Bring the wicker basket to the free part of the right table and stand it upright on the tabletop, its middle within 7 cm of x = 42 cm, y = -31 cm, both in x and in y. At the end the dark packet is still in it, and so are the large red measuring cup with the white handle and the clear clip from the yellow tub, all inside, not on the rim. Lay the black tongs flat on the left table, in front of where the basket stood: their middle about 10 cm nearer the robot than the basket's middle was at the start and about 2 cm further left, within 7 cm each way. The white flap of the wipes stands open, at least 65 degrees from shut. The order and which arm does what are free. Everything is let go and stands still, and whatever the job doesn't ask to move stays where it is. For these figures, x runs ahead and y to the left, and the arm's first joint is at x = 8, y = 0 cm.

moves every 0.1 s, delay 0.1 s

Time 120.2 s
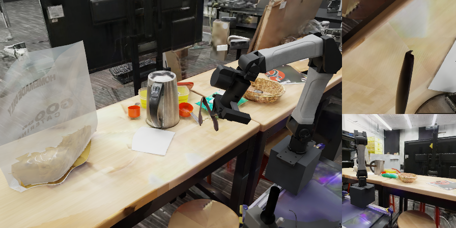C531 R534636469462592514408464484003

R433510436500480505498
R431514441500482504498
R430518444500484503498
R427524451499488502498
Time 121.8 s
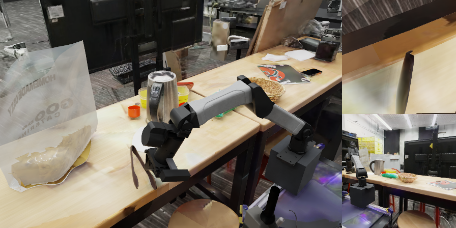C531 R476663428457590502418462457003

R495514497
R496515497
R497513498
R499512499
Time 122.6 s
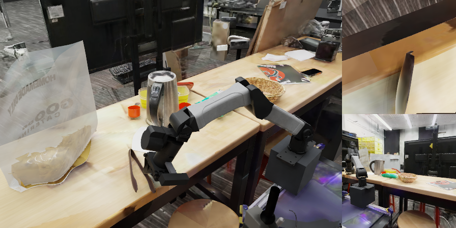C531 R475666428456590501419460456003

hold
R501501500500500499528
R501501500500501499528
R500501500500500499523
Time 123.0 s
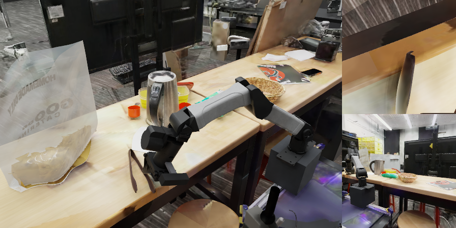C531 R475666428456590501419460456017

hold
hold
hold
hold
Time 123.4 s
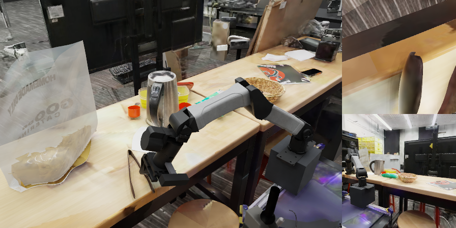C531 R475667427456590501419461456029

hold
hold
hold
R505488502501502497500
R509476503501503495500
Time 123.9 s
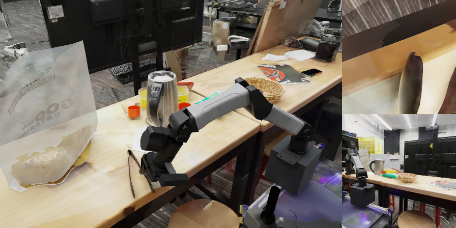C531 R475667427457590501419462456029

R519456509496512496500
R531442515492521498500
R545446526484538497500
R552441534477553498500
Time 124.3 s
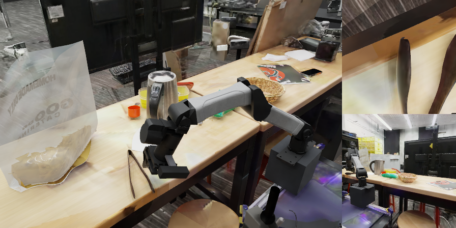C531 R479659429462592503412465467029

R553441540474562500500
R553447543473566499500
R552456543473566498500
R551462540473565498500
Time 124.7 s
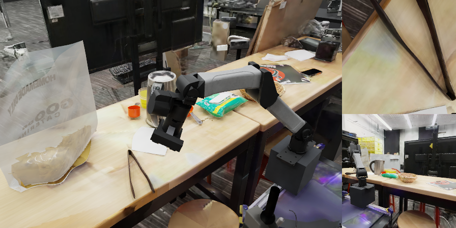C531 R493644442465594503410466527029

R549466540474565499500
R545465541475565501500
R540465543476565503500
R536467545477565504500
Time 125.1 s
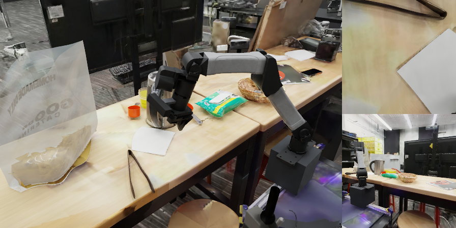C531 R506637458471595503447481583029

R532471548479565505500
R530474549481565505500
R527478551482565505500
R524480552483566505500
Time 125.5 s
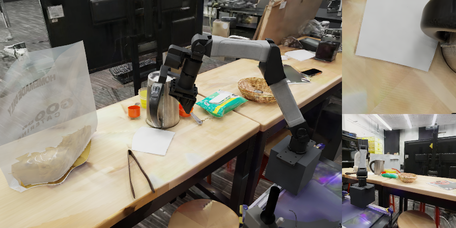C531 R515631476472596505511498599029

R523481553484566505500
R522482553485565504500
R521482550487561505500
R519480548488558505500
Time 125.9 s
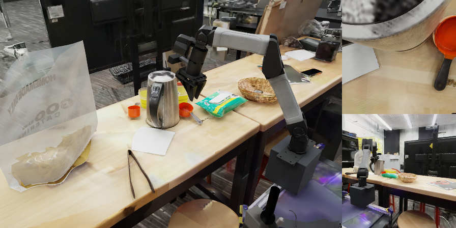C531 R523630496477597509571510569029

R514481541491549505500
R510483535493541505500
R506490525495528504500
R504497518496519502500
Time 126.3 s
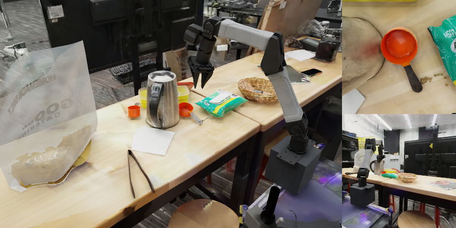C531 R528625511479597513595518526029

R501498509498511501500
R499496504499506502500
R499495502500503502500
R500495502
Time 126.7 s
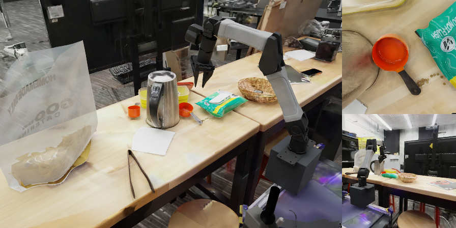C531 R528626514480597512597518514029

R500495502
R499495503
R499495502
R499495502
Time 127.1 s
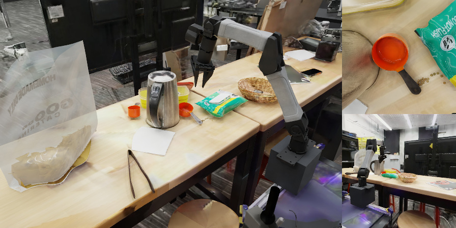C531 R528626514480597512597518513029

R500497501
R500497501
R500497501
R500497500
R500497500
R499497500
R500497500
R500497500
R500498500
R500498500
R501498500
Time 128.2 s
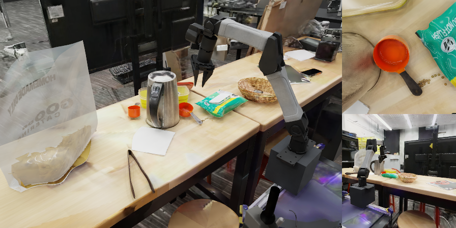C531 R528625514479597512597519513029

hold
hold
hold
R501502500
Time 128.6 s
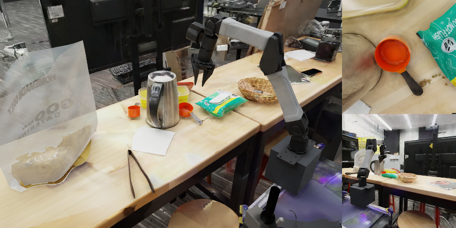C531 R528625514479597513597520513029

R500502499
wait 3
R497513507499500498500
R494525513499500497500
R492543522497501494500
R490562528494501491500
R488574532492501489500
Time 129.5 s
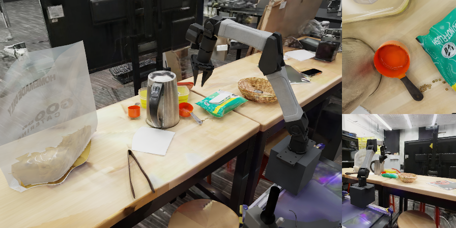C531 R527629517480597513598519511029

R487574532493501490500
R486561525496501494500
R487551519498500497500
R490542511499499498500
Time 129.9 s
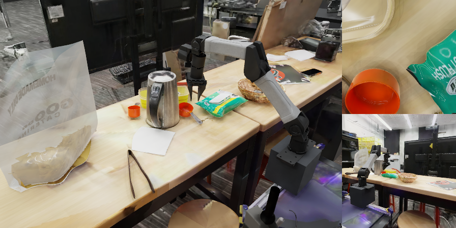C531 R525651526492600505599508507029

R492541507
R498538502498499497500
R503536499497499496500
R501526500497499497500
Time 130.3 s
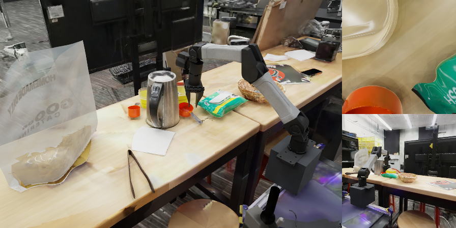C531 R524659527492600505599507508029

R500520500498499497500
R499515501
R500515501
R500514501
R500514501
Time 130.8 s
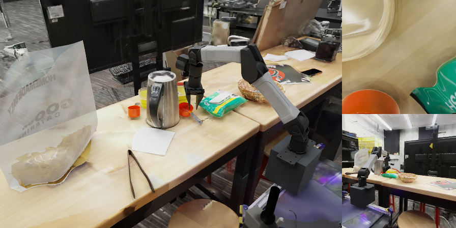C531 R524661527493600504600506508029

R500512501
R500507501
R499500501
R499497501
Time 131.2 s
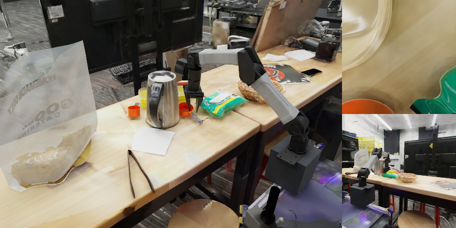C531 R525665527496600502600504508029

R499497501
hold
hold
hold
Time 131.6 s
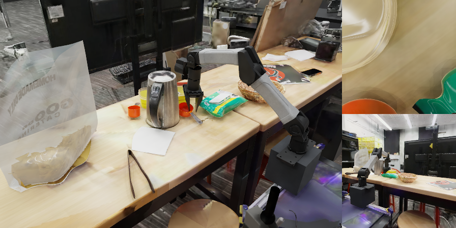C531 R524665527495600503600505508029

hold
hold
R501500499500500500470
R501500499500500500470
R501500499500500500484
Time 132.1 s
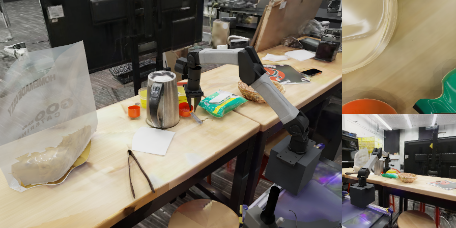C531 R524665527495600503600505508011

R502500499500500500494
R501500499500500500494
R502500499500500500494
hold
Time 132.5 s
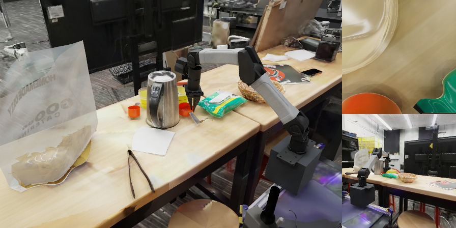C531 R524665527494600502600505508006

hold
hold
hold
hold
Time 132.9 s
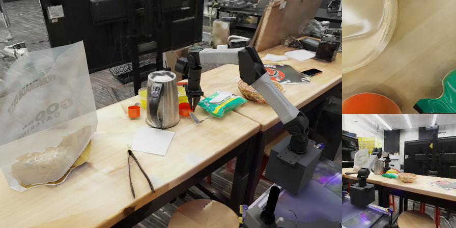C531 R524665527494600503599506508006

R509487497498500498494
R517474496497500497494
R518454500500501500494
R516435505503503504494
R524427519507517508494
R535427530509531510494
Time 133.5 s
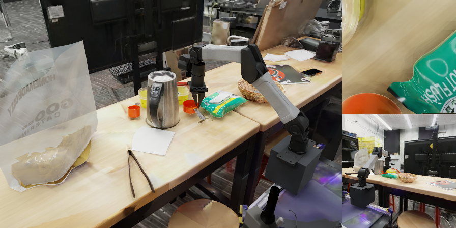C531 R530657527498600500600502506006

R554446537505545506494
R565467542502553502494
R569485542498556500494
R568492540497557499494
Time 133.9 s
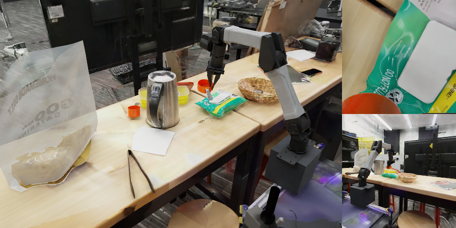C531 R548641538494600506593508464006

R566490539498556502494
R566485540499555504494
R567484540500554506494
R567485542500554507494
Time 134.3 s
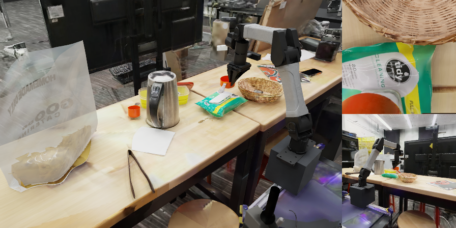C531 R573641551499600502558502419006

R567488540500553508494
R565490539499552510494
R563494540500550510494
R562497542501548510494
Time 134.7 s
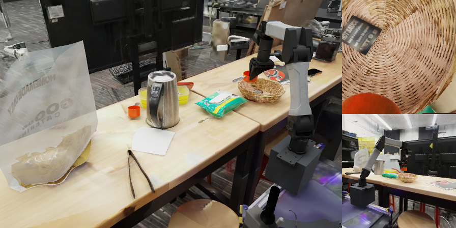C531 R598640563496600502506502400006

R548513539501537508494
R535529535500528506494
R516542525498515504494
R501548517497507503494
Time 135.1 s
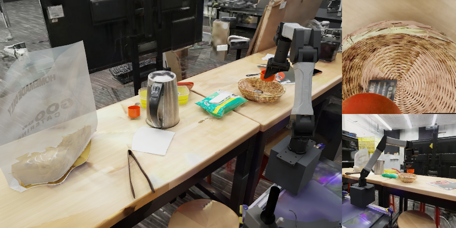C531 R617644572493600503468501405006

R495543512498503503494
R495536511500502502494
R495525510501501502494
R495518509
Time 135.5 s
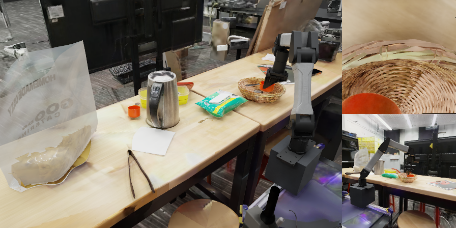C531 R617657571492600497465494407006

R495512509
R495508509
R496504510
R496502511
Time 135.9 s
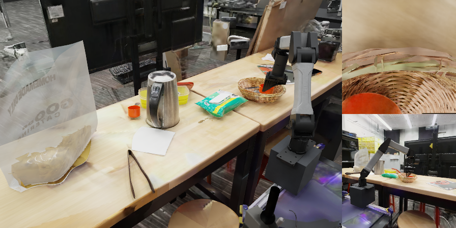C531 R617660571491600497465494407006

R496503510
R496503510
R496503509
R497502508
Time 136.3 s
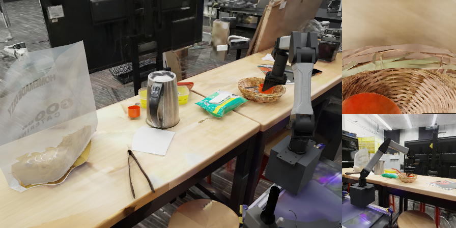C531 R616660572490600498464494407006

R499500506
R500499505
R501499503
R501499502
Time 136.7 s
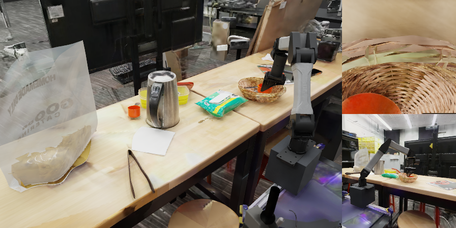C531 R616661573490599498464495407006

hold
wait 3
R501499499499500499521
R501499499499500499521
R501500498499500499519
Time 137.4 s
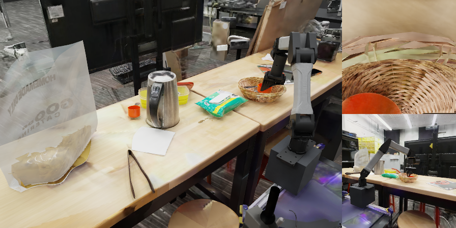C531 R616660574490599500464496407018

R500502496
R500502495
R500502495
R500502495
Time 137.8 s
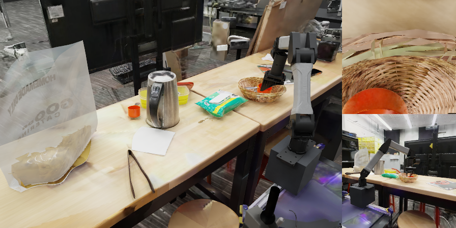C531 R616660575490599500464497407027

R499502496
R499502497
R499502497
R499487493497500501500
R500472488496499501500
R495454493502493499500
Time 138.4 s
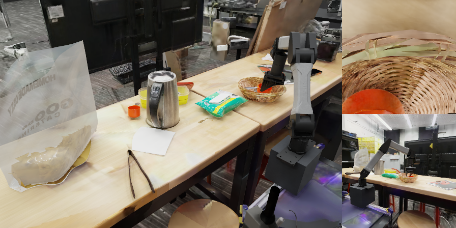C531 R616660573490599498464494407027

R492441501509487497500
R472446500517472493500
R454452497522458489500
R440463490524450487500
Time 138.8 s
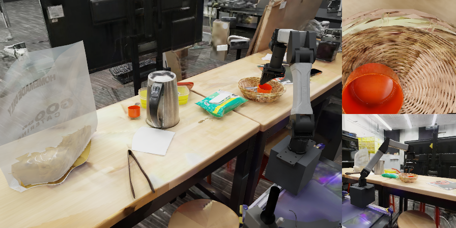C531 R611649572494600501478500402027

R436474489524447487500
R439483490523447487500
R442485492523447487500
R443483494524447487500
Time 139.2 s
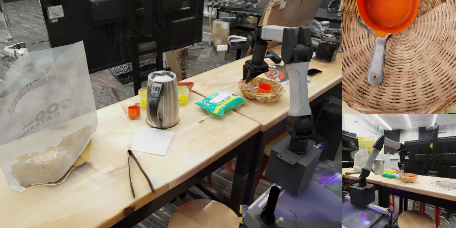C531 R588644564499599515534515407027

R443480494524448487500
R440478494524447488500
R439478493524447488500
R439479492523446489500
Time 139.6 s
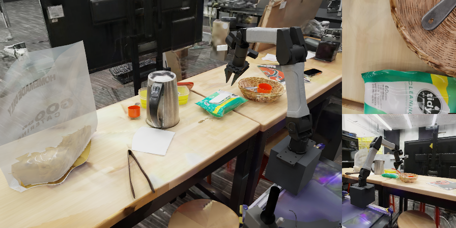C531 R567644558497595531579521443027

R440479492523446489500
R439479493523447489500
R437480494523447489500
R437482497521450491500
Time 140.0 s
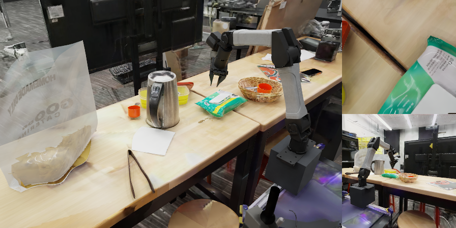C531 R547642550486590542599516498027

R440487497519454491500
R450491498516462492500
R458491499514468494500
R469490502511477497500
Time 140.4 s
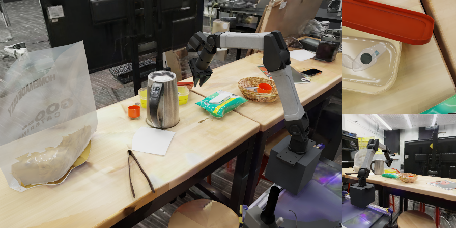C531 R528640545473585545590505544027

R476489504509484499500
R484490506506491501500
R489490507504495502500
R493491507503497502500
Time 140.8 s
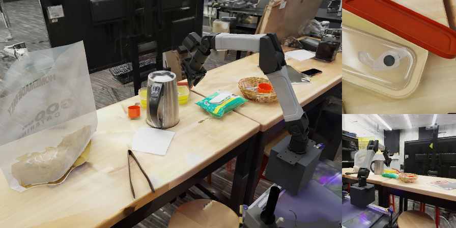C531 R523640544470584545582499557027

R494492506503497503500
R495493505503498502500
R495493505502498502500
R495493504502498502500
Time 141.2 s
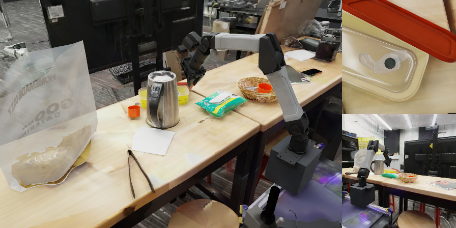C531 R522639545469583545581499558027

R495494504502499502500
R496497502
R498500501
hold
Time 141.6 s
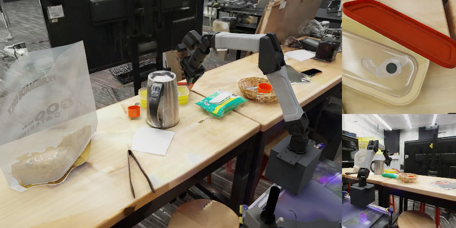C531 R521638546467582547581499559027

hold
hold
hold
R492506511501505502517
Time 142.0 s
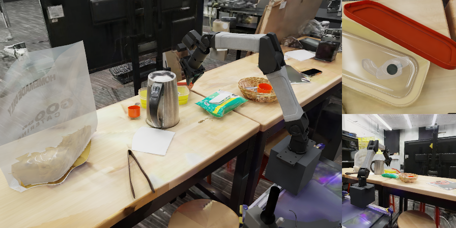C531 R521638546467582547581499559027

R485511522502511503517
R476517533503515504509
R474521539504517504500
R476523537504516504500
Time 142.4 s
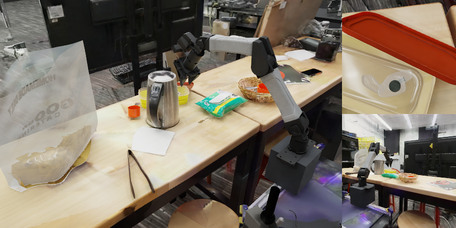C531 R514642552467580550584501554044

R480523534503514503500
R490523525502511501500
R498524518501507500500
R508525509499505497500
